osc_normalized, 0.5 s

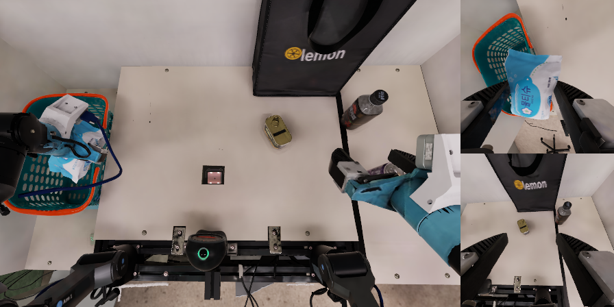R 215 -267 453, 72 5 -70, 0 -100 -7, 92. L 286 363 303, 22 22 -95, -36 -89 -29, 79. Camera 111 -25 834, 28 1 -96, 0 -100 -1

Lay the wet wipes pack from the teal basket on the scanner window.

[0.043, 0.039, -0.021, 0.071, 0.040, -0.021, -1.00, -0.016, -0.338, -0.057, -0.014, 0.008, -0.139, -0.23]
